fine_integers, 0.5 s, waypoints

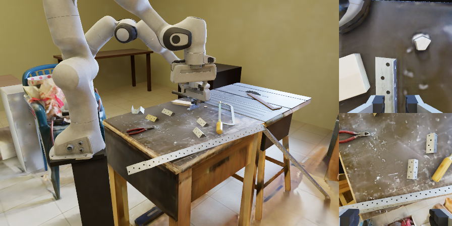R 456 -348 251, -1 0 -100, 100 5 -1, 76. L 657 55 38, -2 2 -100, 43 -90 -2, 22. Camera 42 -1251 521, 30 88 -36, 95 -32 0
45574,-34802,25124,-21572,-22744,120,7587,65680,5527,3791,-30417,-6949,182,2238

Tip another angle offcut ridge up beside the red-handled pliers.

45577,-34824,25088,-21564,-22766,82,7760,65767,5407,3812,-30642,-6888,52,2290
